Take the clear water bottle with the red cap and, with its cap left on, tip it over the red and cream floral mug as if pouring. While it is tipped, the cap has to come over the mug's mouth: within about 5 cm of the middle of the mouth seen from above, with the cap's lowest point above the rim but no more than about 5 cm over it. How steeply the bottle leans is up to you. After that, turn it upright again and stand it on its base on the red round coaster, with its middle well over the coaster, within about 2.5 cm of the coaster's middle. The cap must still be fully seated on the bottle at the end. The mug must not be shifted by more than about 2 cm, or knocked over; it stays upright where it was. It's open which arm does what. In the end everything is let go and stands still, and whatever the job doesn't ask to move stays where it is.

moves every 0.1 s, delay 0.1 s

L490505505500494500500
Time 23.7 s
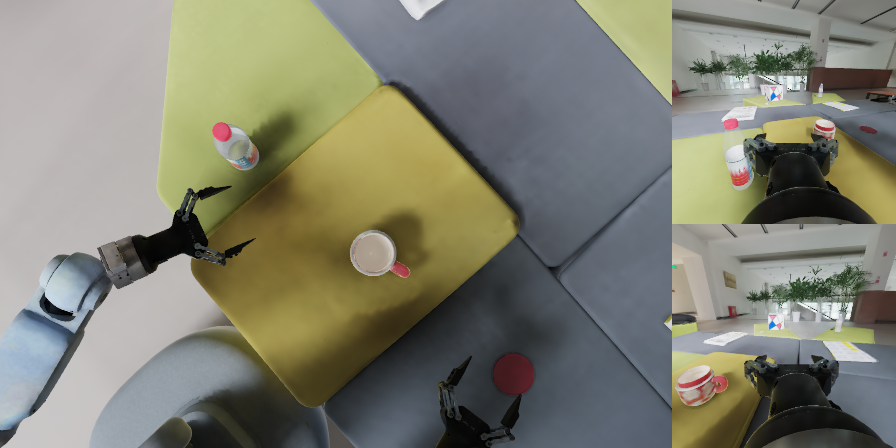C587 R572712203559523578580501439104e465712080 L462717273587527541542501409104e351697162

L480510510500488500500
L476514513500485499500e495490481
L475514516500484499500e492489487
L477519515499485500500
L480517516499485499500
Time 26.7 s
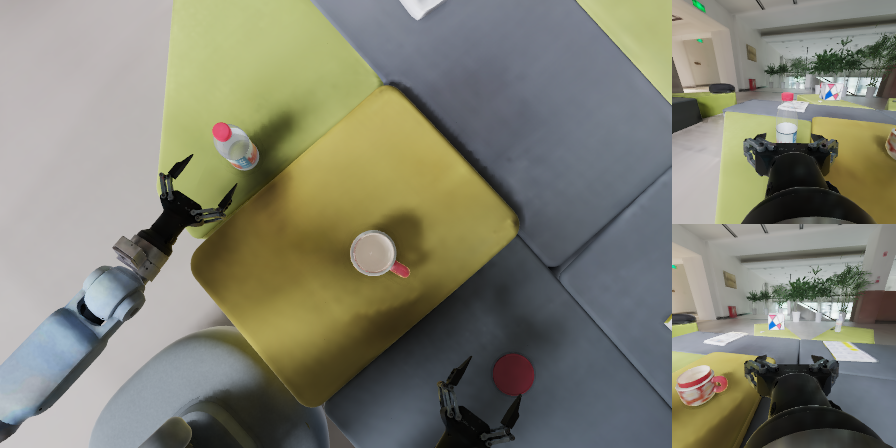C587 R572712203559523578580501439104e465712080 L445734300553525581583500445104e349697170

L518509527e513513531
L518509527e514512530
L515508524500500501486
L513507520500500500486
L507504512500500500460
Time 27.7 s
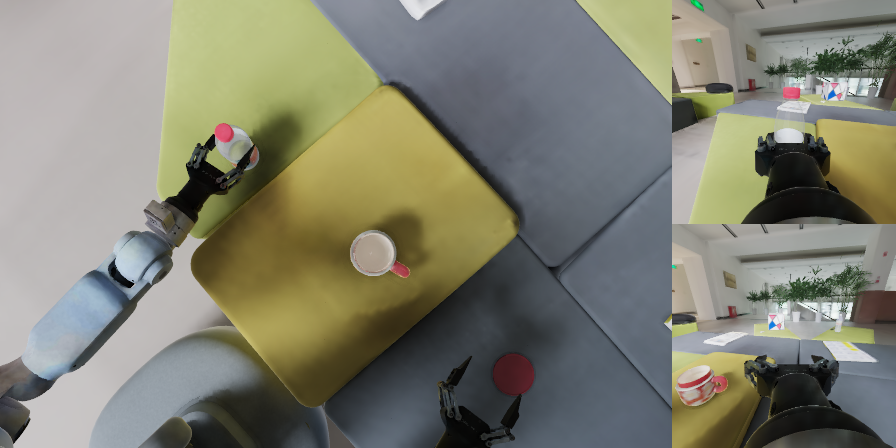C587 R572712203559523578580501439104e465712080 L454738313553525581584500445064e356704183

L500487500
L500473500
L505452497
L510438494
L509456495
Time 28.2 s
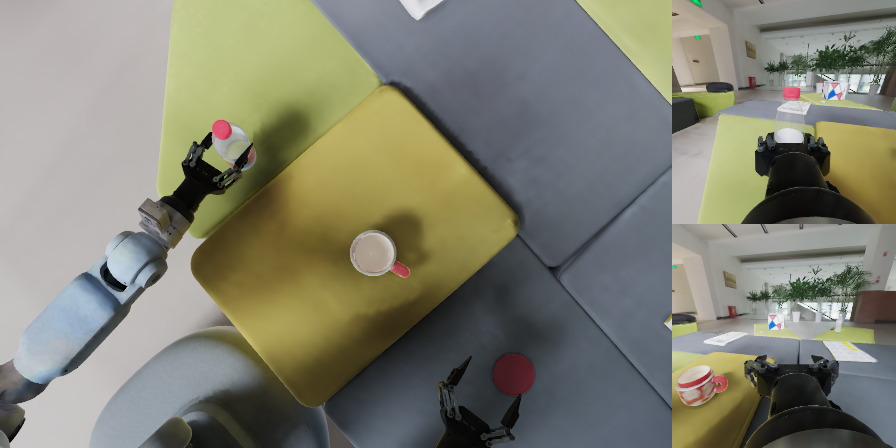C587 R572712203559523578580501439104e465712080 L455725311553528580584500445064e355703183

L504479499
L499496501
L499496501
L499496501
L500497501
L500498501
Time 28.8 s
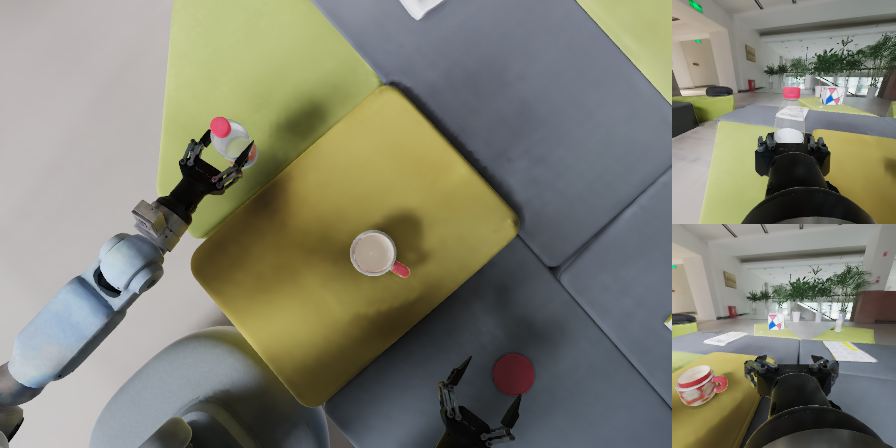C587 R572712203559523578580501439104e465712080 L456720311553526581583500445064e354702184

L500498501
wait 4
L508483496505502503490
L516468493510504507490
L525463488512506510490
L527466486513506511490
L529471486514506510490
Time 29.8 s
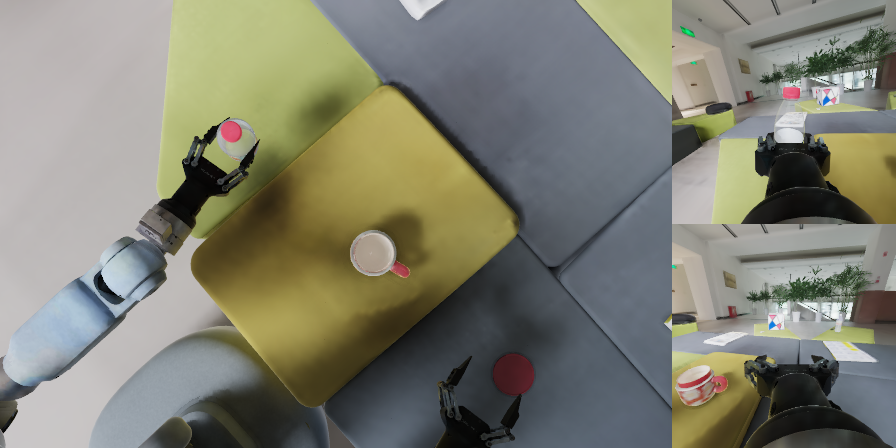C587 R572712203559523578580501439104e465712080 L465704307555517581578525442064e352701191

L530478486513506510490
L530486485513506511490
L530488485514506511490
L530495485513506511490
L530499486513506511490
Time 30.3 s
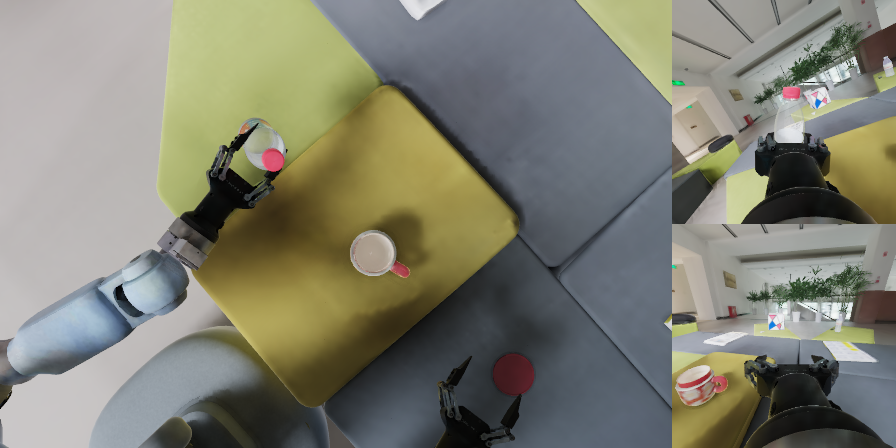C587 R572712203559523578580501439104e465712080 L478697301561508579565551444064e352699200

L530504486513506511490
L529507487513506511490
L528511487513506511490
L527512488514505512490e511502514
L527515488514505512490e512503512
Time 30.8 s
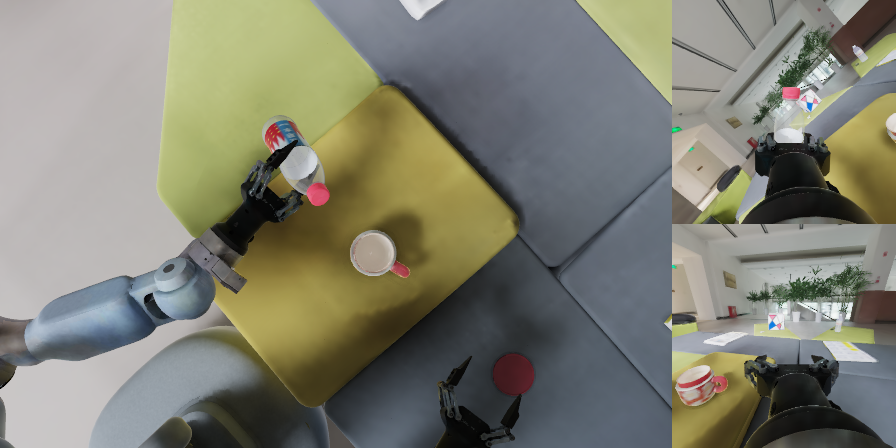C587 R572712203559523578580501439104e465712080 L493699294568501573547576456064e356698210

L526517489513505511490
L524519489513505511490
L523518490514505511490
L521520491514505512490
L520520492514505512490
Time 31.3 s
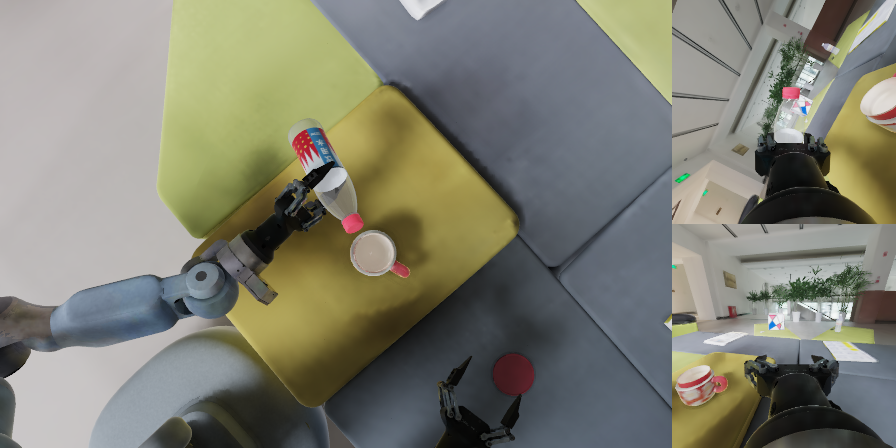C587 R572712203559523578580501439104e465712080 L506706288575497566527593474064e361698217

L518520494513505511490
L514518495511504510490
L509514497508503508490e506502502
L508511497507503506490e505503500
L506510498507502505490
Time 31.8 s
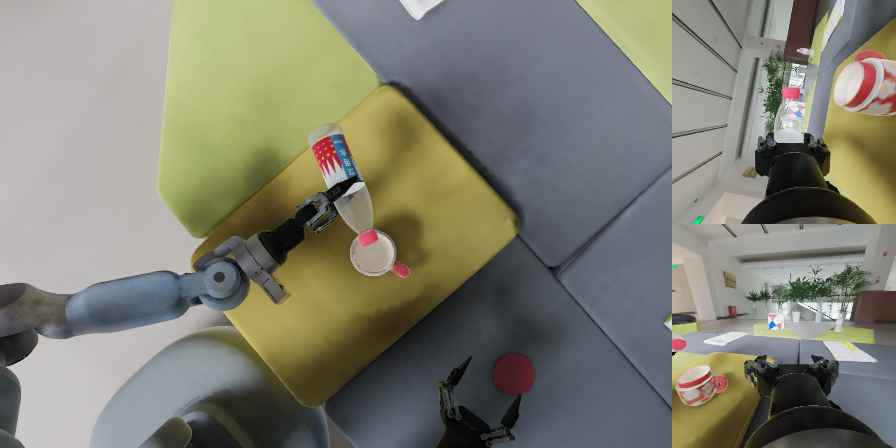C587 R572712203559523578580501439104e465712080 L513713285581497559510599491064e365697222

L505510498507502505490
L505508498506502505490
L503506500504501504490
L503506500505501504490
L503507499507502505490
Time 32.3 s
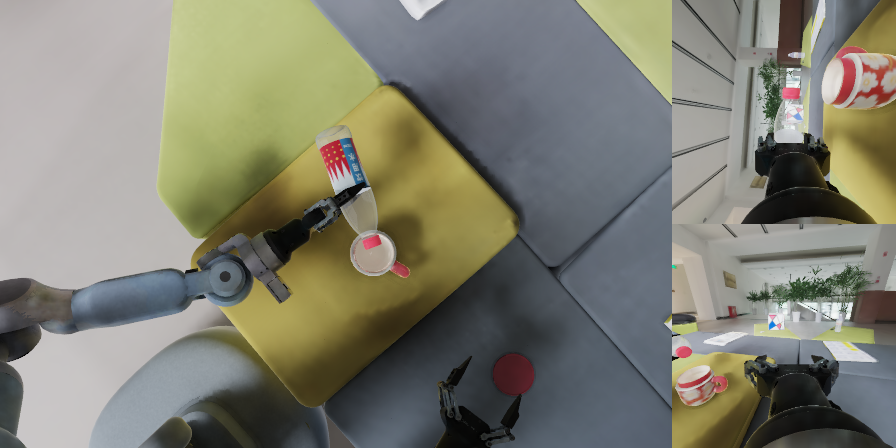C587 R572712203559523578580501439104e465712080 L515716283583497556503600502064e366697224

L503507499507502506490
L502505500503501503490e501502499
L500502501e501504495
L499502501
L499501501
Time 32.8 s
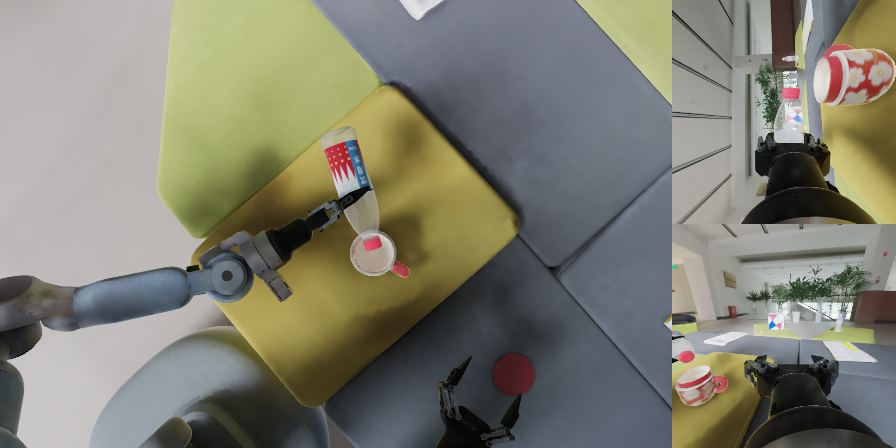C587 R572712203559523578580501439104e465712080 L516717283584498554498600507064e367696225

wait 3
R499502500500498500500 L508489502497500500490
R497504499500495500500 L516476503493502500490
R499505498500495500500e521493476 L518467502493503498490
R500505497500496500500e524492474 L519466501493503499490
R496506499499495499500 L521470499491503500490
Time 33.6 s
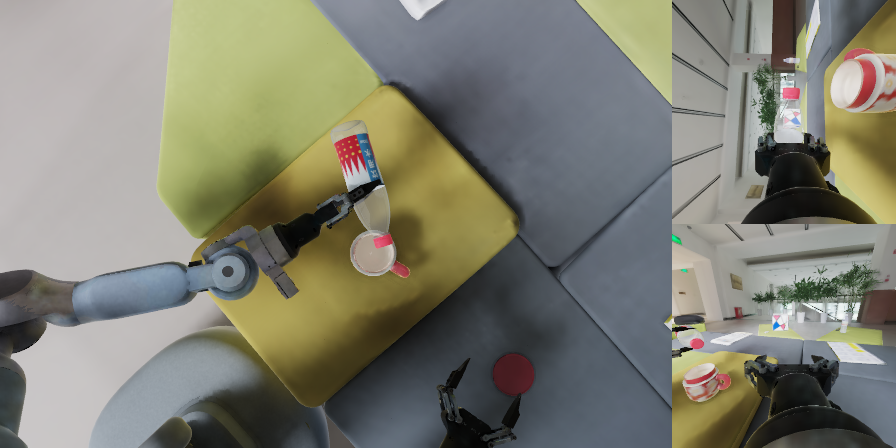C587 R571712202554522582583501445104e470711074 L522710284586506551496600495064e369696228

R495507500500495500500 L523463499490503498490
R498505499 L515474500494502498490
R499505498500497500500e513494487 L516475497493503498490
R497505499500495500500e516493485 L520477494488504500490
R497508499499495500500 L522468495490504498490
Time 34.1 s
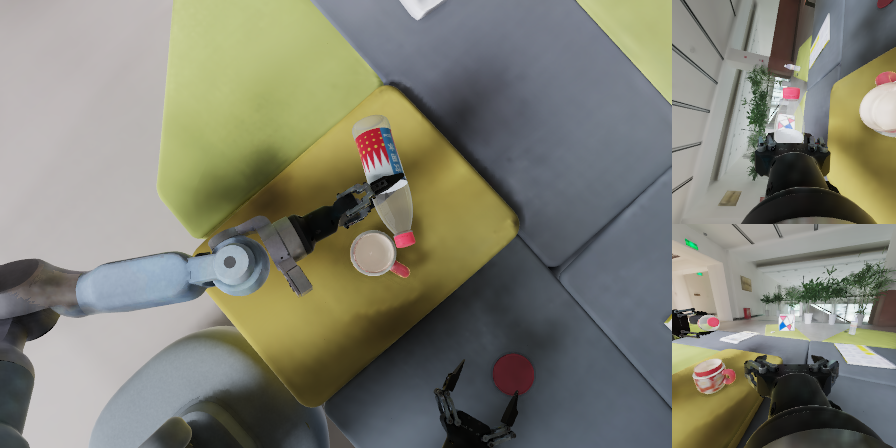C587 R569714202547521586588501452104e476708068 L532699283588515545496597476064e376695233

R496507500500494500500 L523468493488504498490e525504505
R496508499500492500500 L525474489484504499490e529505505
R500506498500495500500 L518477492490503498490
R501505498500496500500 L517482491490503498490
R496505500501493500500 L520488485484505499490
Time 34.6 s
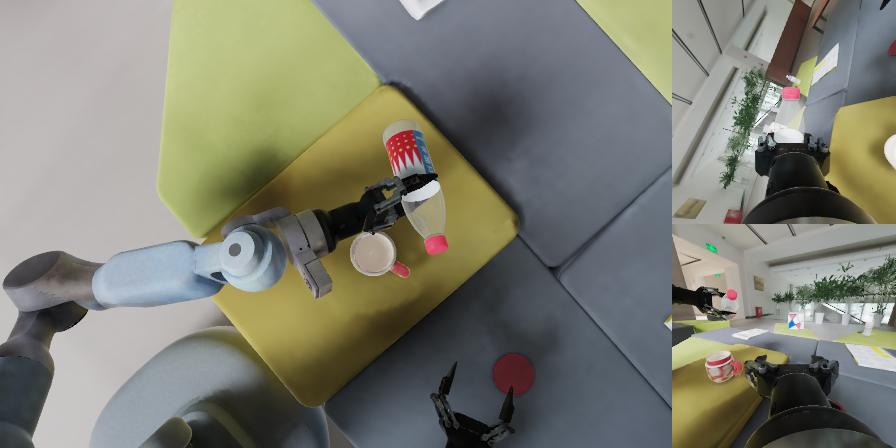C587 R567717203537521591593502462104e482706064 L542689278591523535495589455064e388696235

R498508500501492499500 L522487480482506499490
R498509500500492499500 L520490481482505499490
R497509500500492500500 L518497478482505499490e525509492
R496508501500491500500 L517502476482505499490e523510488
R496509502500491500500 L515507475481504499490
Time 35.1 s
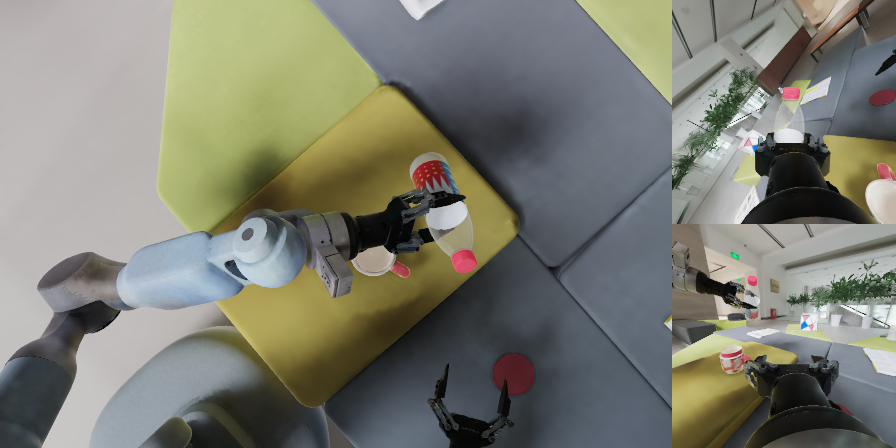C587 R564720203522520596597501478104e488704062 L552687266593532516489569428064e399699233

R497508502500492500500 L513510474481505499490
R496509503500492500500 L511514472482505499490
R496509503501492500500 L509518473482505500490
R496510503501492500500 L508521472482505500490
R496510503500491500500 L507522474483504500490
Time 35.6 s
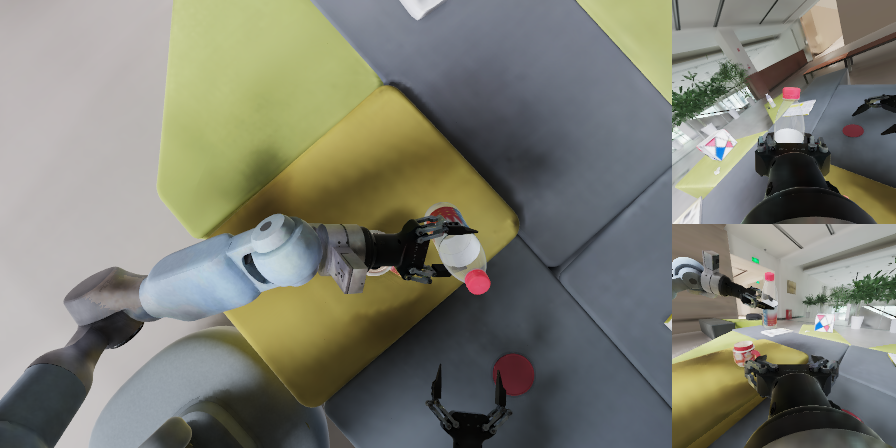C587 R561724204507518598600501493104e495702064 L557694251594533497483541410064e406704226

R496509503500491500500 L506524473484505500490
R497508504500492499500 L506524473484505500490
R496509504500493500500 L505525475484504500490
R497508504500493500500 L504525474484505499490
R497508504500494500500 L503526475484505499490e498503494
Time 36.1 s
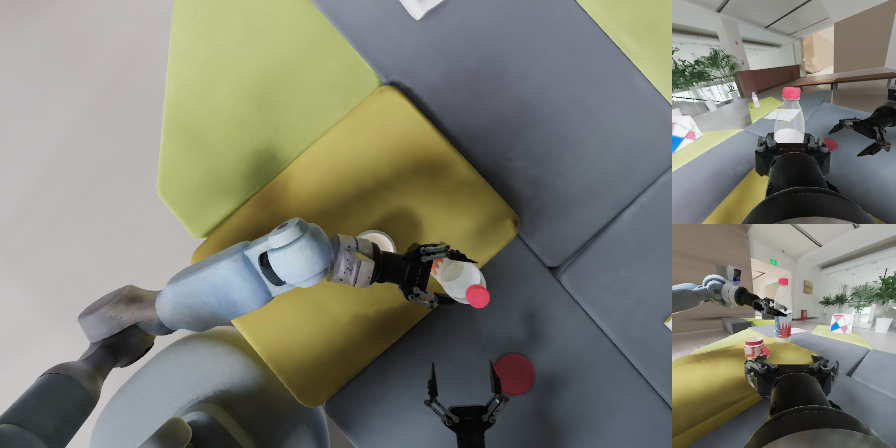C587 R558728207491518598600500509104e503702067 L560707237593528479475511404064e408708219

R498507504500494500500 L502526478485504500490e497501498
R498505502500496500500 L501519486492503501490
R501502500 L501515487497502500490
L502512485
L502515484498501500490e494500501
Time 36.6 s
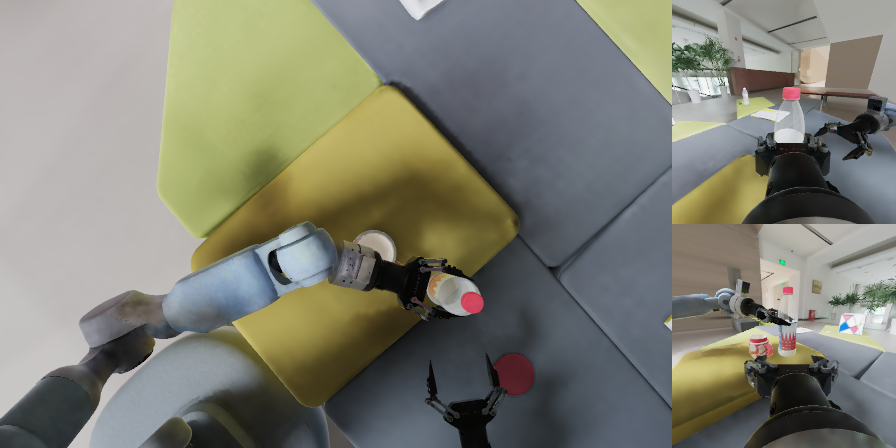C587 R558730207487517598599500514104e505702070 L560716231593526473472501404064e408709217

L501511487e494498505
L500509490
L501506491
L501506491
L501506491e496498505
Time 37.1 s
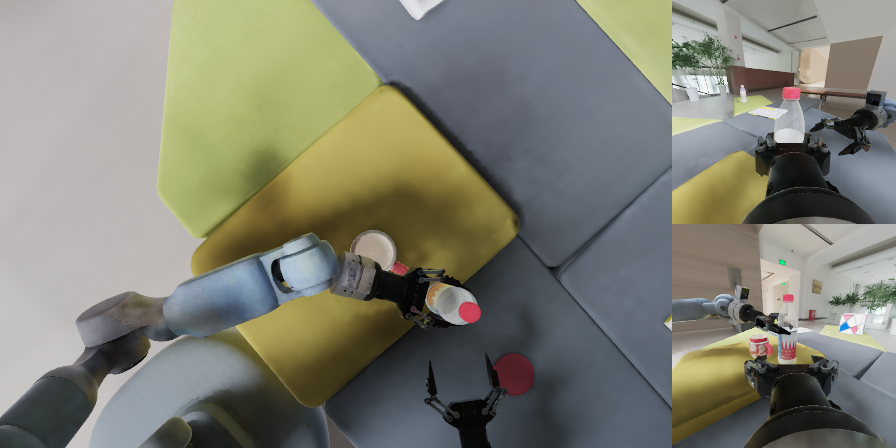C587 R558730207486518598599500514104e506702070 L561721227593526473472500404064e406709217

L501505492e496497507
L500506493
L501502494
L500501496
L500500497
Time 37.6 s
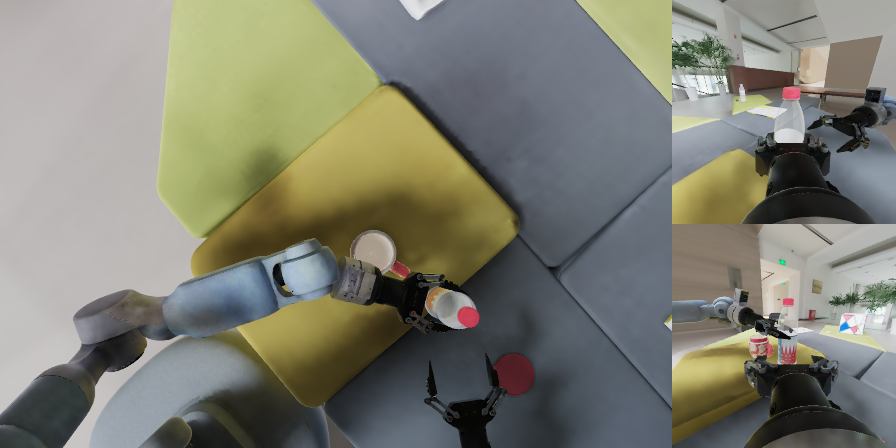C587 R557730207486518598599500514104e506702070 L561723225593526473472500404064e405709217

L501499497
L501499497
L501498496
L500498497
L500498498
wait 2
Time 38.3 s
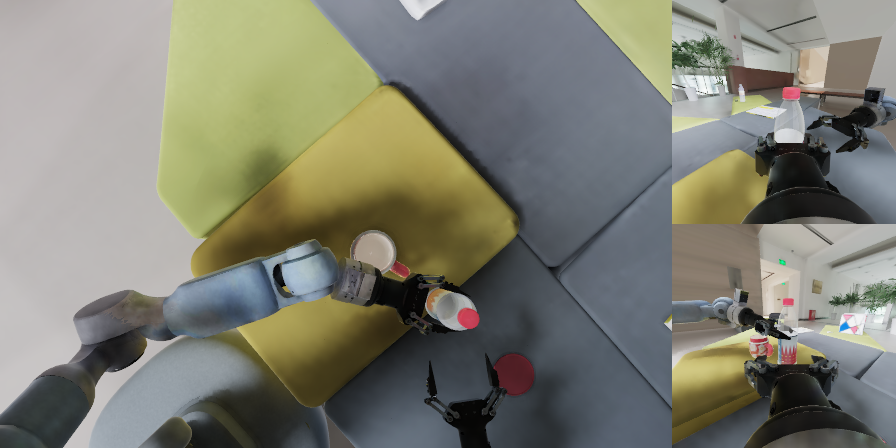C587 R557730207486518598599500514104e506702071 L561723225593526472471500404064e405709217

hold
R499502514
R497504528
R495505535
R496506532
R498504520
R498503516
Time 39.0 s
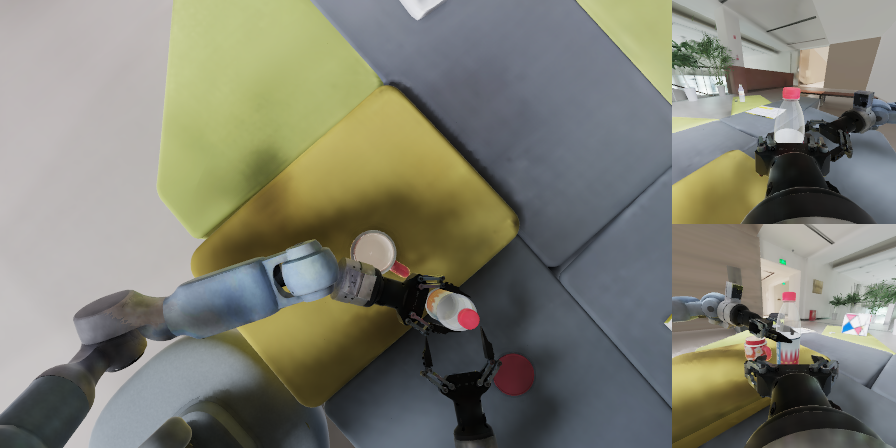C587 R555732221486517598599500514104e507705080 L561723225593526472471500404064e405709217

R499504517
R497503518
R498503514
R500502508
R499502507500500500487
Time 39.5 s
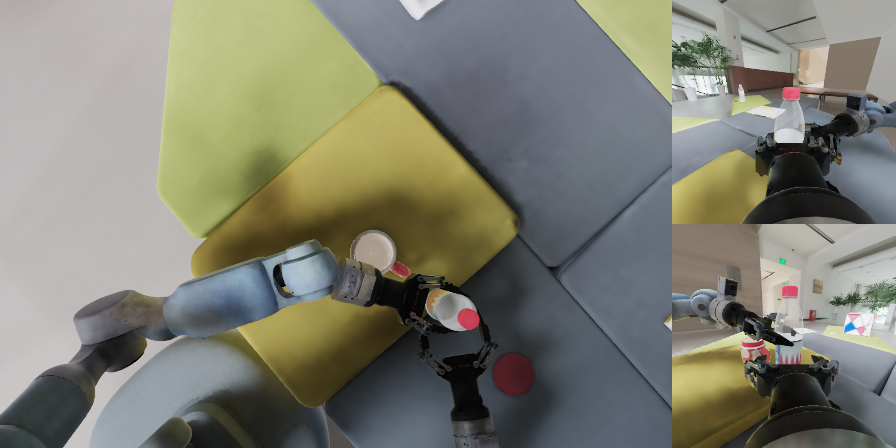C587 R555733228486517598599500514104e508706086 L561723225593526472471500404064e405709217

R500503507500500500487
R499502508501500500490
R499501508
R499502508
R499501508
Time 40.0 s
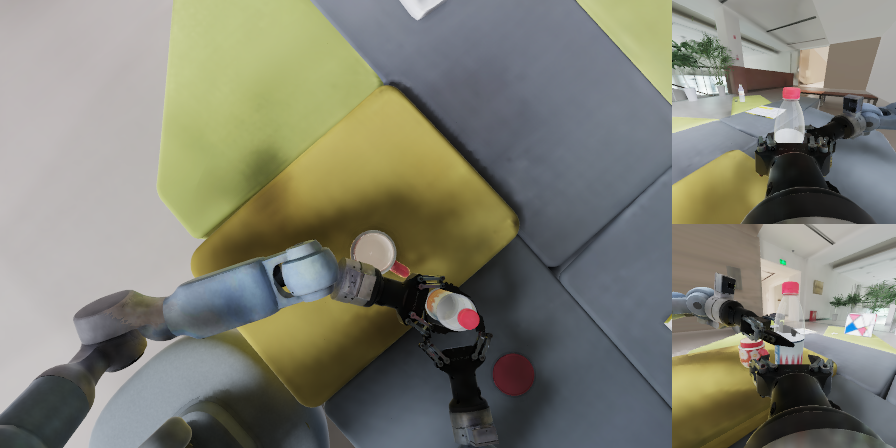C587 R554734231486517598599500514091e508707088 L561723225593526472471500404064e405709217

R500501505500500500460
R500500502500500500460
R500500500499500500460
R501500500500501500460
R501500500500501500460
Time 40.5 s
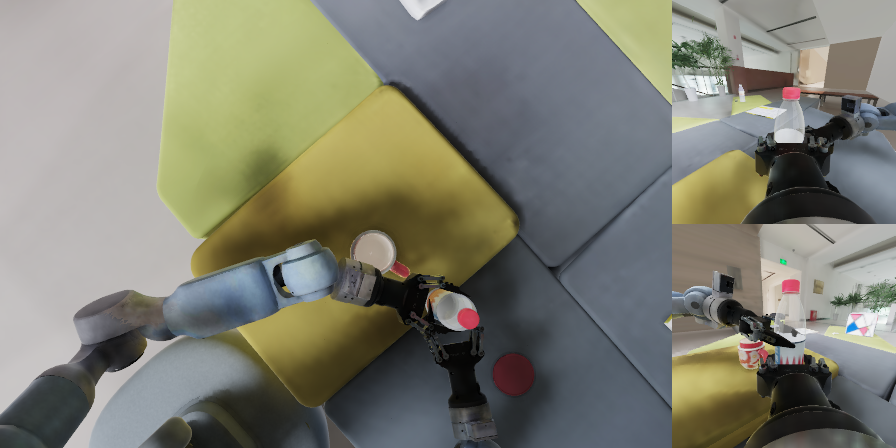C587 R554734232486517598599500515065e508707090 L561723225593526472471500404064e405709217

R501500500500501500460
hold
hold
hold
hold
L500500500500500500530
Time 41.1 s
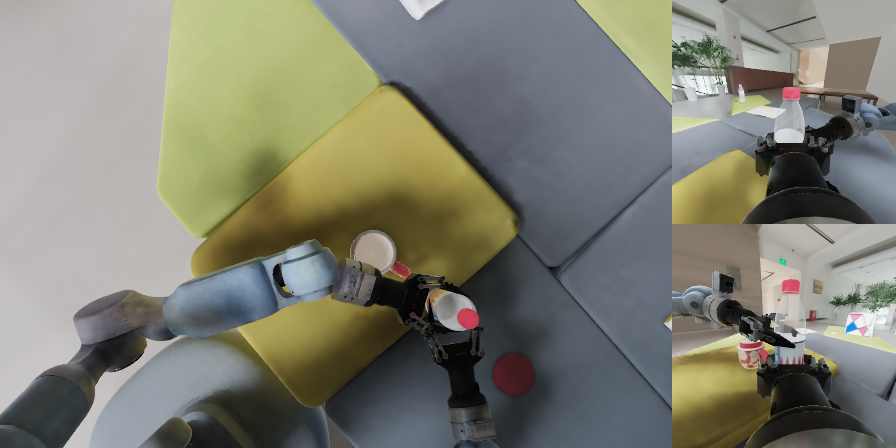C587 R554734232486517598599500514065e508707089 L561723225593526472471500404065e405709217

L500500500500500500530
L500501500500500500526
L500503501500500501509
L500503501
L500502501
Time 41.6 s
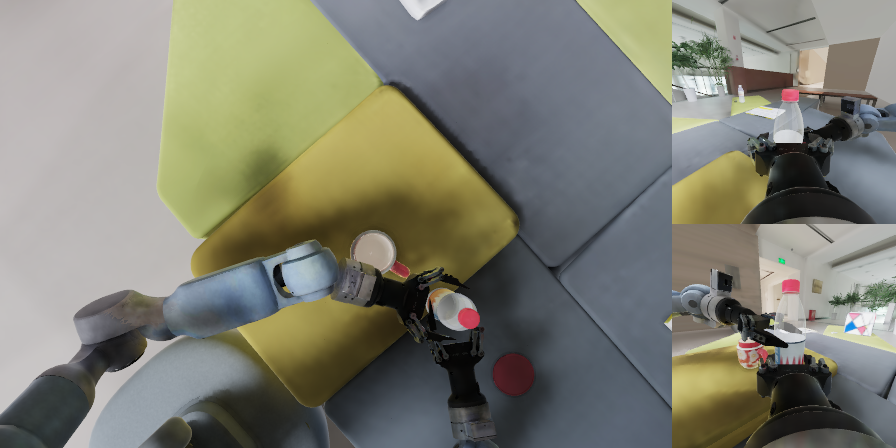C587 R554735232487517598599500513065e508707089 L561722224593525472471500404093e405709218

hold
hold
R509498493500504500490 L491497503500500502510
R518498486500509500490 L483492505501500504510
R523499480500511500490 L478487508502500504507
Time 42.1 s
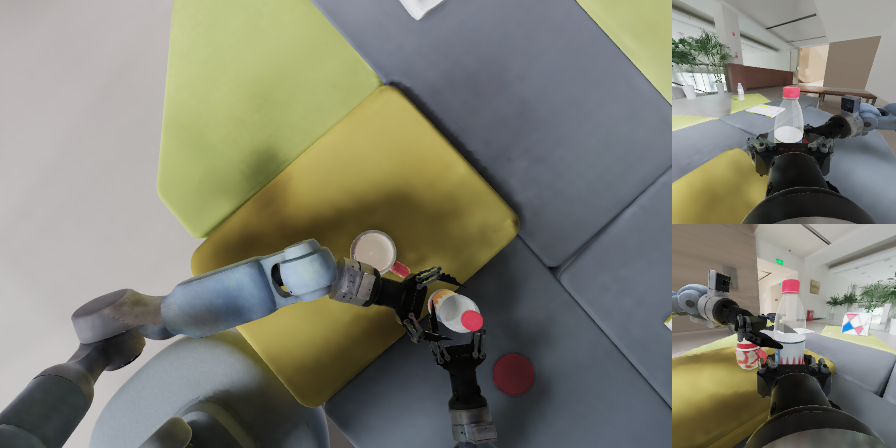C587 R559734230493517598600500507065e506707087 L558722225591529472471499404101e402708219

R523498479500510500490 L477485507502500503500
R524496479499509500490 L476485508502499504500
R524495479499509500490 L475486507501500504500
R524496479500509499490 L476484507501500504500
R524497479500509499490 L476486508502500504500e480489516
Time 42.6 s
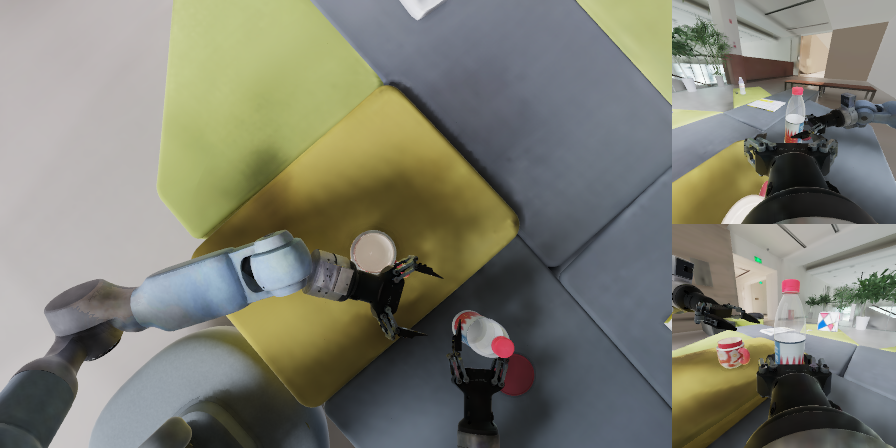C587 R572733218512517598599500488065e502707079 L544715230588538473471499404103e393705224

R525498479500509500490 L478485506502500503500e480488516
R525497479500508500490 L479489507502500504500
R524499478500508500490 L489492503
R525499478499509500490 L497496502
R524501479499509500490
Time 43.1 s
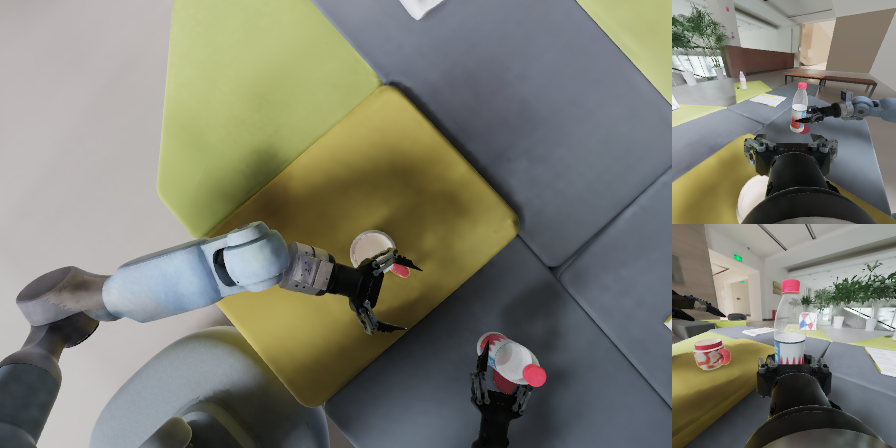C587 R584732208526518595596500474065e498707075 L538712232587542474471499404103e387701229

R525501479500509500490 Le496494508
R525505478500510500490 Le495492510
R524507479500511500490
R522513480499512500490
R519516483499512500490
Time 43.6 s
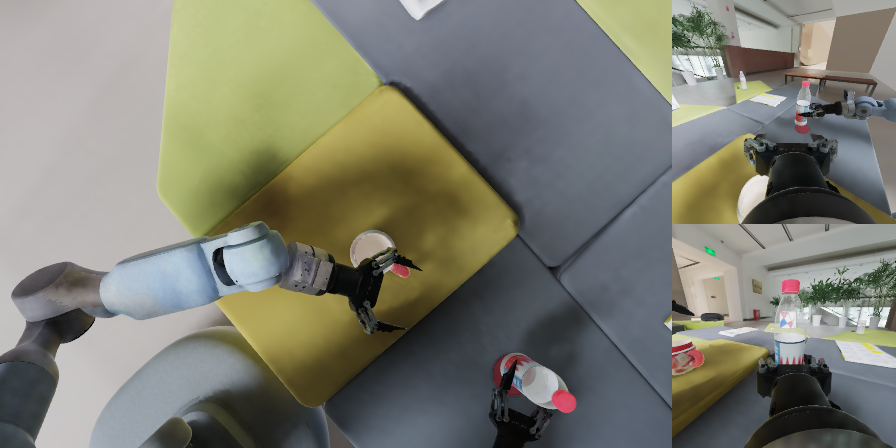C587 R597734197544518588589500455065e495708074 L538712232587542474471500404103e386699231

R511512490500508500490 Le495492510
R505513495500503500490 Le495490512
R504514495
R504515496499501500490
R503512498
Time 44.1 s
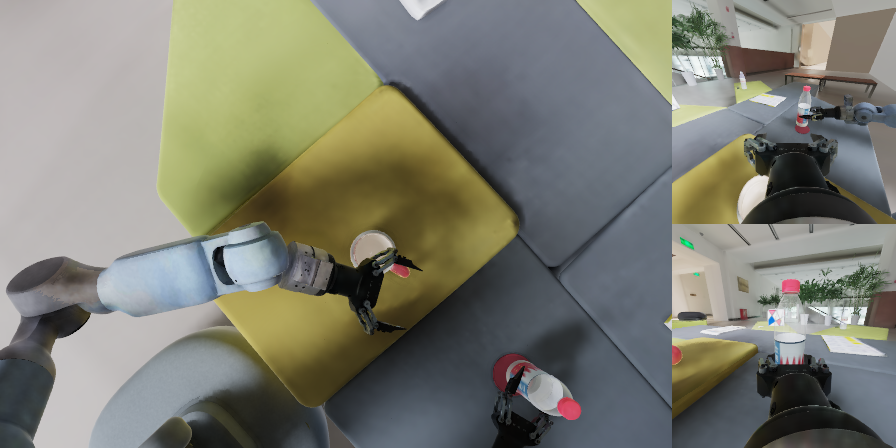C587 R601741193551518584586500449065e492709076 L538712232587542474471500404103e385698233

R502509500 Le496491510
R500509501 Le495490512
R499508502
R498508502
R499508502
